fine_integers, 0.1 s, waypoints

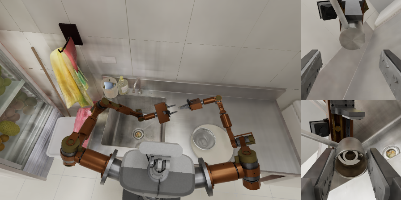R 509 -174 536, -16 92 -35, 74 -13 -67, 23. L 504 -124 518, 34 -93 15, -66 -35 -67, 45. Camera -187 35 1641, 56 3 -83, 9 -100 2
50864,-17447,53634,-17364,-8976,-4015,2313,50414,-12377,51769,10314,-15274,20842,4483

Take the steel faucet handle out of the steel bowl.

50848,-14859,52932,-17290,-8852,-4022,0,50459,-12355,51779,10277,-15303,20875,4387
